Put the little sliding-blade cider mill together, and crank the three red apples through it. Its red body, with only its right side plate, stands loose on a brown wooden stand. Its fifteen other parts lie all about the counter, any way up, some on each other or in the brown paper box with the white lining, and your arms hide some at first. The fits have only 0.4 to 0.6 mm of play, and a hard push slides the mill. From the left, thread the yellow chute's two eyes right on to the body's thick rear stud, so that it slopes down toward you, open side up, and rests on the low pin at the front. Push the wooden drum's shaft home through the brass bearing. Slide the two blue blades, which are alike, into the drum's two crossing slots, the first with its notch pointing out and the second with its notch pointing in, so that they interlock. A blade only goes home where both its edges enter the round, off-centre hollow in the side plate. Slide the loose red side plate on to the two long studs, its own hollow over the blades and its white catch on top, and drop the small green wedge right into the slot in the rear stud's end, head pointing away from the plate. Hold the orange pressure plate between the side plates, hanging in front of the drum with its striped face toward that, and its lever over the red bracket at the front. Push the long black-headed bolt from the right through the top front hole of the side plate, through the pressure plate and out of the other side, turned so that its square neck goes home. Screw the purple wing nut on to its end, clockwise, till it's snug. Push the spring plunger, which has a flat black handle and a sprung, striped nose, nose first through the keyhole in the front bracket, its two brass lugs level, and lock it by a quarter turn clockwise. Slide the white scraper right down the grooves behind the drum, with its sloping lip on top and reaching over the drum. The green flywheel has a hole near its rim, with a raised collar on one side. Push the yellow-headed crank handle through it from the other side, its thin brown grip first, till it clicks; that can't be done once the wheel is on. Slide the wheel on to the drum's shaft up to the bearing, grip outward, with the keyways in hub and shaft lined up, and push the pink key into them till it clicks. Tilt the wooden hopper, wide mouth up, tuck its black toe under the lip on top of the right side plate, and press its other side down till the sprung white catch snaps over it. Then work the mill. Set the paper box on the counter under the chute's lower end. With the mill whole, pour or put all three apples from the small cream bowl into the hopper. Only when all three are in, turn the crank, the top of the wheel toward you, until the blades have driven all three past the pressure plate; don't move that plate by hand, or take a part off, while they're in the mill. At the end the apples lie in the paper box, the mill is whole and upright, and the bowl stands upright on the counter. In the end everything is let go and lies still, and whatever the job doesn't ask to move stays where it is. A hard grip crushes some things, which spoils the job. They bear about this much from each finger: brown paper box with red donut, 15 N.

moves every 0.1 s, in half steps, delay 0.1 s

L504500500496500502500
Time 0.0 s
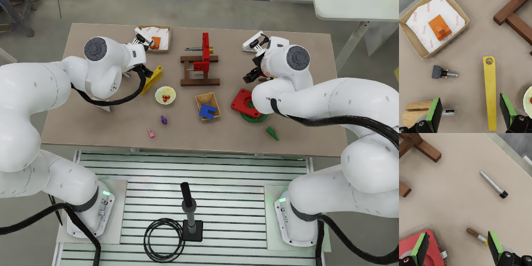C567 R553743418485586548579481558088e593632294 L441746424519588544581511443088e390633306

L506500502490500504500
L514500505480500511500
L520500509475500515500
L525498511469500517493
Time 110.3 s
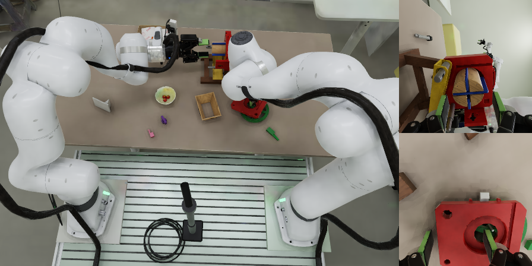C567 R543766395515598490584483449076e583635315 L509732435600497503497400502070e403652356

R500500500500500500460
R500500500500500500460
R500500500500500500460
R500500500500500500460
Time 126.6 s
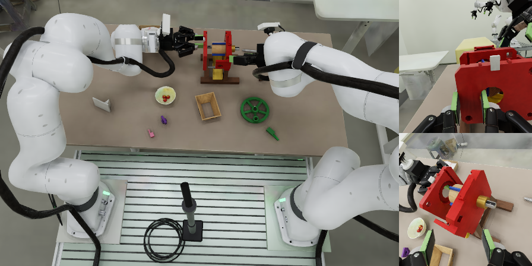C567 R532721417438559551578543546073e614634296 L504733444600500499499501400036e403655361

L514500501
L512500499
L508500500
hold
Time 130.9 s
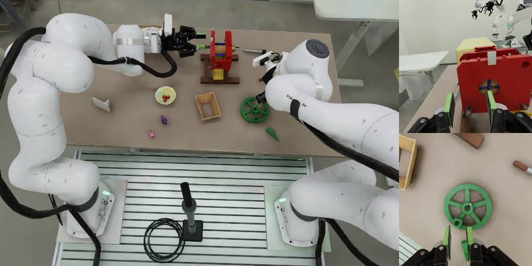C567 R557742379480598504582514555026e603637269 L505733444600500499499501400053e403655361

R530522463487494481500
R526520465489492482500
R534526454485490479500
R528522459487494481500
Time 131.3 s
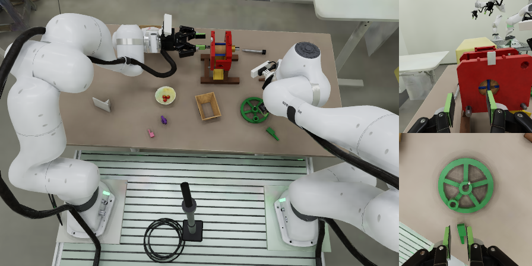C567 R563747371493600495581509559026e602637269 L505733444600500499499501400053e403655361

R521516471489496484500
R523516471489494484500
R523518471489494484500
R517514477491496488500
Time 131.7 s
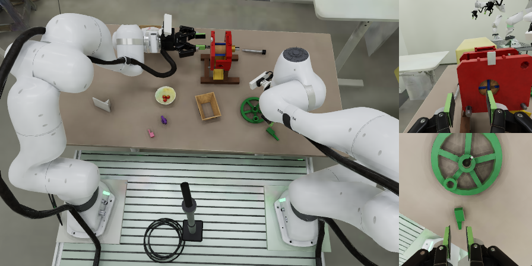C567 R567750364506599487579504562026e600637269 L505733444600500499499501400053e403655361

R513508483494498492500
R510506490494498494500
R509508488496498494500
R509508488496498494500
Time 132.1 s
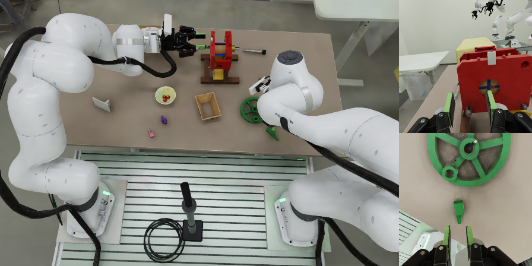C567 R570752360512598483577502563026e599636269 L505733444600500499499501400053e403655361

R510506490496498494500
R507506488496498494500
R508506490496498494500
R506506492
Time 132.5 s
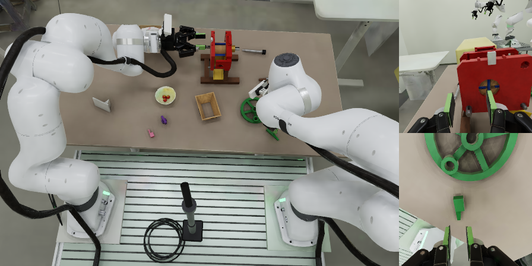C567 R572753358516597481576500565026e599636270 L505733444600500499499501400053e403655361

R502502498
hold
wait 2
R502510498496500498500
R504518496
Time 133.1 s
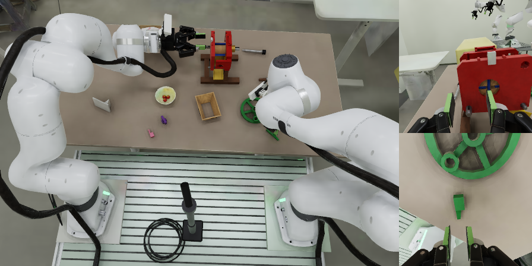C567 R572754357517596480576500565026e598636271 L505733444600500499499501400053e403655361

R506530494494498496500
R508534496496496496500
R506534496496496496500
R504522498
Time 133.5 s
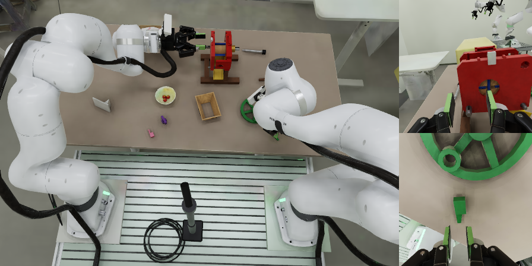C567 R573760356520595477575501566026e597635275 L505733444600500499499501400053e403655361

R504514498
R504514498
R506516496
R504518498498500498500
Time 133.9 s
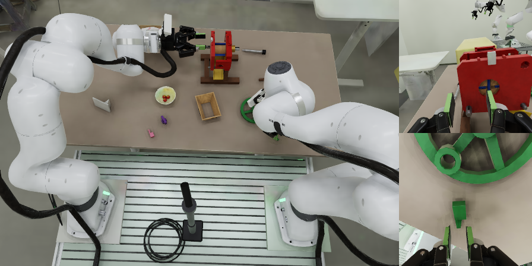C567 R574763355520595476575501566026e596634277 L505733444600500499499501400053e403655361

R502512500
R502512500
R502510500
R502508498
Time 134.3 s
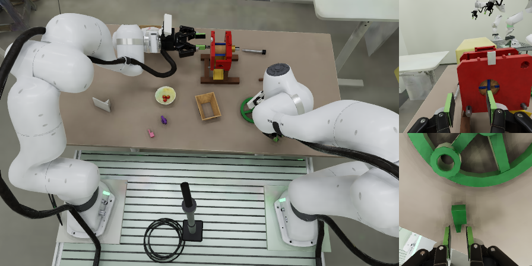C567 R574766355521595475575501566026e595634280 L505733444600500499499501400053e403655361

hold
hold
hold
R500500502502500500475
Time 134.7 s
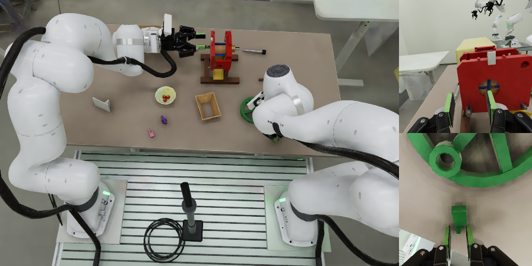C567 R574766355521595476575501566026e595633280 L505733444600500499499501400053e403655361

R500500500500500500475
R502500500500500500478
R502500498500500500488
R500500500500500500492
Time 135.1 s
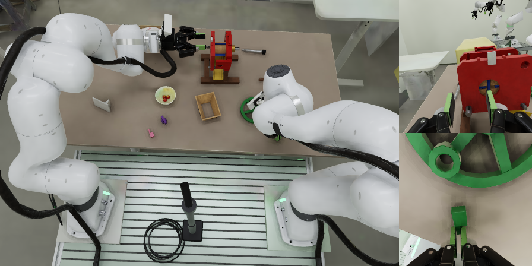C567 R575766355521595476575500566009e595634279 L505733444600500499499501400053e403655361

R500500500500500500492
R500500500500500500492
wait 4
R500494500
R500490500
R500468500
R500450500
R500444498
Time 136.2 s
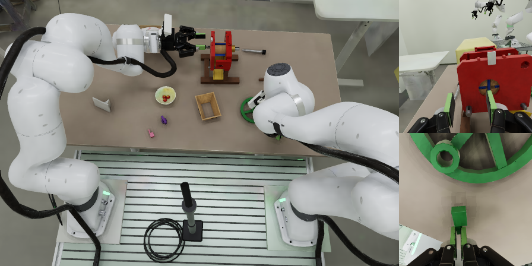C567 R575762355521595476575500567009e596634277 L505733444600500499499501400053e403655361

R498452496
R496478498
R496494498
R498502498
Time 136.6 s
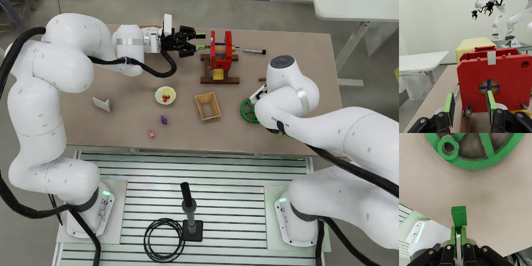C567 R575755355521595476575500566009e598636271 L505733444600500499499501400053e403655361

hold
R496500502
hold
hold
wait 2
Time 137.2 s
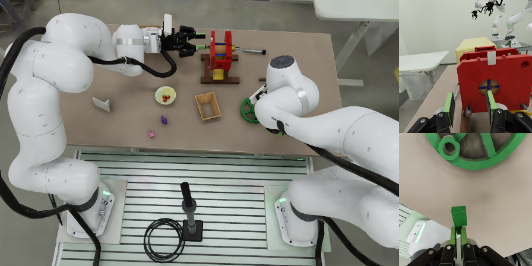C567 R575755355521595476575500566009e598636271 L505733444600500499499501400053e403655361

hold
R492496502500494502492
R486492507500490506492
R471480517498482510492
R463474524497474514492
R453468528495468516492
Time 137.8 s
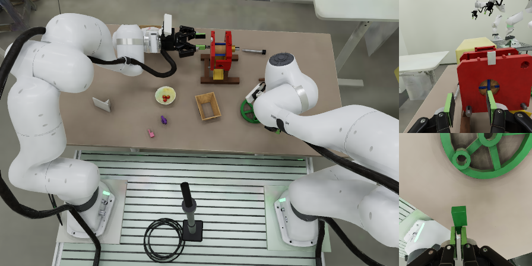C567 R570752357518596478567505574009e599635272 L505733444600500499499501400053e403655361

R455470526495468518492
R455468526495468518492
R455468524495468516492
R453468526495468516492
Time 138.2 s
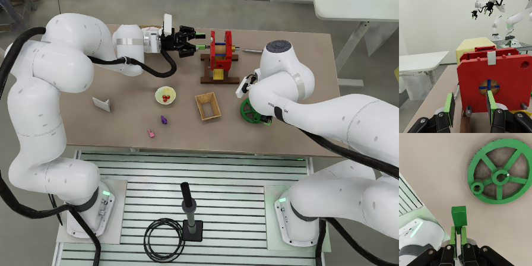C567 R561746363511597479545514588009e600634277 L505733444600500499499501400053e403655361

R453468528497468516492
R455468528497468518492
R453468524495468518492
R453468526495468516492
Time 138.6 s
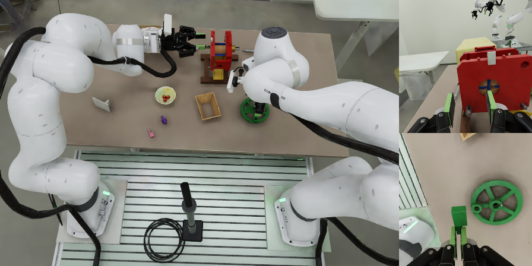C567 R550740369504598478520520596009e599633283 L505733444600500499499501400053e403655361

R453468528495466516492
R453468526495466516492 L494494492504500504500
R455468526495468518492 L489488484508502508500
R457470526497470516492 L476474465515502515500
